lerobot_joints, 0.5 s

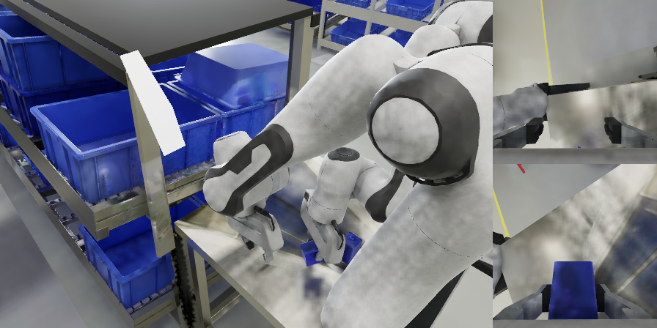R joints 32 20 28 -145 -4 172 49, 223 144 80, -3 23 -97, 84 -52 -15, 41. L joints 7 -14 -9 -160 1 121 -37, 279 300 155, -42 7 -90, 89 -16 -43, 72. Camera -106 695 843, 58 -54 -61, -68 -73 0
{"right_j1.pos": 31.8, "right_j2.pos": 19.6, "right_j3.pos": 28.0, "right_j4.pos": -144.6, "right_j5.pos": -3.8, "right_j6.pos": 172.4, "right_j7.pos": 48.7, "right_grip.pos": 52, "left_j1.pos": 7.3, "left_j2.pos": -14.2, "left_j3.pos": -9.4, "left_j4.pos": -159.7, "left_j5.pos": 1.4, "left_j6.pos": 120.5, "left_j7.pos": -37.3, "left_grip.pos": 92}

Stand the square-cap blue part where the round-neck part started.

{"right_j1.pos": 21.8, "right_j2.pos": 24.5, "right_j3.pos": 36.1, "right_j4.pos": -134.6, "right_j5.pos": 10.8, "right_j6.pos": 149.4, "right_j7.pos": 50.9, "right_grip.pos": 0, "left_j1.pos": 7.3, "left_j2.pos": -14.2, "left_j3.pos": -9.4, "left_j4.pos": -159.7, "left_j5.pos": 1.4, "left_j6.pos": 120.5, "left_j7.pos": -37.3, "left_grip.pos": 92}
